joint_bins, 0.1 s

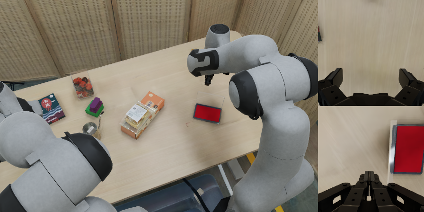R joints 8 17 -14 -126 6 142 67, 554 -305 119, 0 0 -100, -85 52 0, 1. L joints 8 0 17 -135 0 134 63, 455 460 200, 0 0 -100, -99 -12 0, 85. Camera -148 153 1219, 50 -16 -85, -31 -95 0

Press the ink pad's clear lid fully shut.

126 132 129 127 130 133 126 0 128 128 128 128 128 128 128 254
